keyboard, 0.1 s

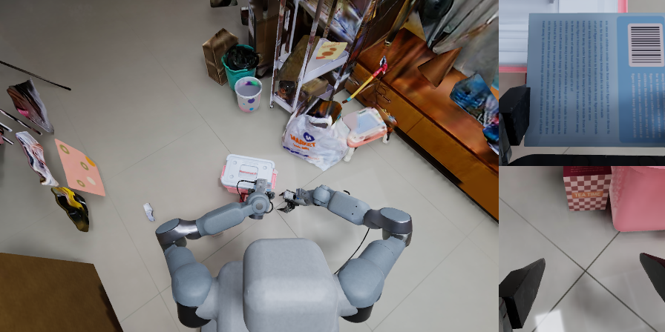R 146 1382 412, -63 77 12, 18 -1 98, 81. L 48 1232 426, 9 88 47, 99 -1 -17, 85. Camera 1492, -1 91 42, 100 1 0

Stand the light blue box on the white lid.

R> d1 r1 w1 L> d7 f2 w24 e1 x6
